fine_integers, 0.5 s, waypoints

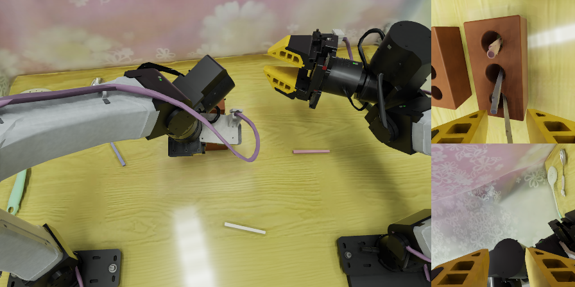R 287 -74 244, 36 93 -4, -27 7 -96, 30. L 244 65 74, 31 -12 -94, -95 3 -32, 31. Camera -44 45 634, 43 -4 -90, -5 -100 2
28739,-7439,24424,-15250,5098,-630,2975,24447,6455,7428,-20412,21452,-4567,3059

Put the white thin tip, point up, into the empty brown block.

28741,-7439,24427,-15252,5094,-610,2974,24452,6831,7784,-20467,21339,-4782,0
